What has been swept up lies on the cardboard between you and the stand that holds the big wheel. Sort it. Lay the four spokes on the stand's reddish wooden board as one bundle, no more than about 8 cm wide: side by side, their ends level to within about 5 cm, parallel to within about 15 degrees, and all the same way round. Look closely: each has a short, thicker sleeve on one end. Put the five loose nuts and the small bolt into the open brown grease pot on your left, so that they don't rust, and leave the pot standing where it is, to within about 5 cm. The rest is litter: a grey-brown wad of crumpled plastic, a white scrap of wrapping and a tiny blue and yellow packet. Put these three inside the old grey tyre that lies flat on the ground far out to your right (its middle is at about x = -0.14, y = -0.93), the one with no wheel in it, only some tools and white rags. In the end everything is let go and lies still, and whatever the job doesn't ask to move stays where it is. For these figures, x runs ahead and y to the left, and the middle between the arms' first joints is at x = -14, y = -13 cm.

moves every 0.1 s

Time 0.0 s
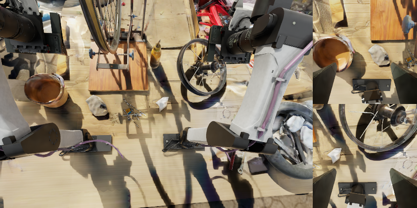C574 R566609323500588548600500500087 L429608320498587549600500504087

L502504494500504500460
L504509488500508500460
L511521471501519501460
L518525458503529501471
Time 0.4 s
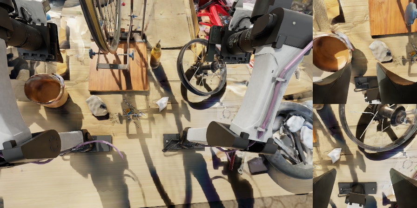C574 R566609323500588548600500500087 L430616315503589545600500494033

L524533446504536502480
L527538446505541502494
L532547450503543504500
L535551457502543505500
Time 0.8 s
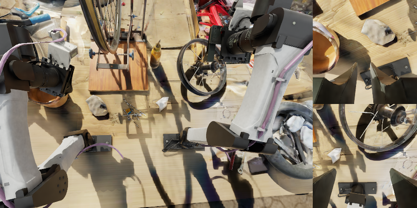C574 R566609323500588548600500500087 L439631296516590541591503458020

L542554466501543506500
L545556471499541507500
L548556478496538509500
L548556482494535512500
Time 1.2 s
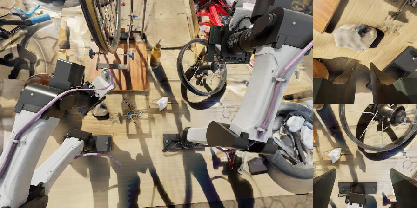C574 R566609323500588548600500500087 L457650288527592527558507419020

L551555486492532514500
L552554487491530515500
L545549488491526514500
L538544488492523513500
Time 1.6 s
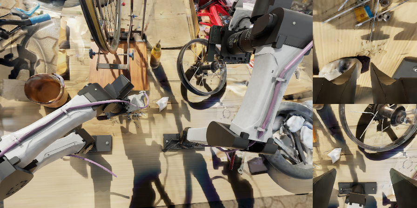C574 R566609323500588548600500500087 L476669284519598507522503402020

L524530492496515508500
L514521495498509504500
L506508499500504501500
L502504499
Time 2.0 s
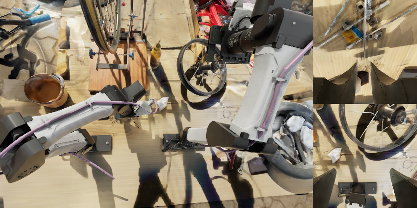C574 R566609323500588548600500500087 L481675283514599502513500401020

L501502498
L501502499
L501502499
L501502499
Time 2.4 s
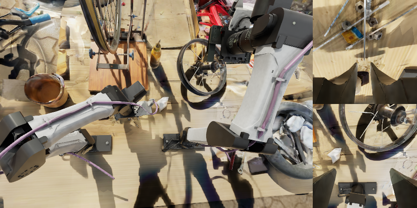C574 R566609323500588548600500500087 L481675283514599502512500401020

hold
hold
hold
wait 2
L500506500500501500495
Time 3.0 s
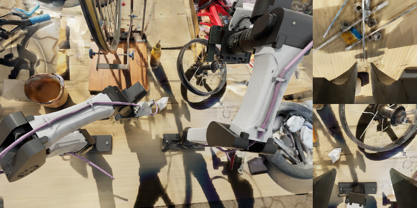C574 R566609323500588548600500500087 L481676283514599502511500401019

L501511500500501500495
L499513499
L499510499
L499505500
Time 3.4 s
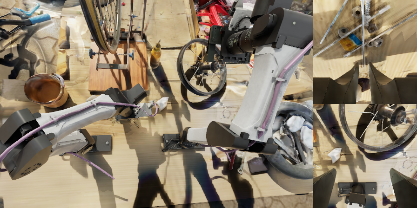C574 R566609323500588548600500500087 L481680283514599502510500401016

hold
hold
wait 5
L500504500
L500509500
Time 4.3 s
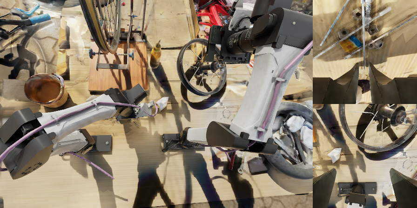C574 R566609323500588548600500500087 L481681283514599502510501400016

L499511499
L498510499
L499506499
L499503499
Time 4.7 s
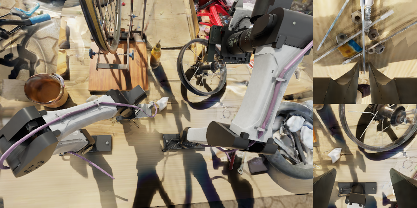C574 R566609323500588548600500500087 L481683283514599502510501400015

L499503499
L499503499
L499503499
L499503499
L499503499
L499503499
L499503499
L499503499
L499503499
L499503499
L499503499
L499503499500500500485
L499503499500500500485
L499503497
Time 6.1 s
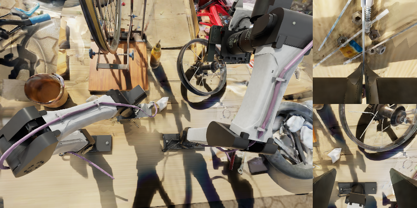C574 R566609323500588548600500500087 L481683283514599503510501400002

L499503498
L499503498
L499503498
L502495500502500497499
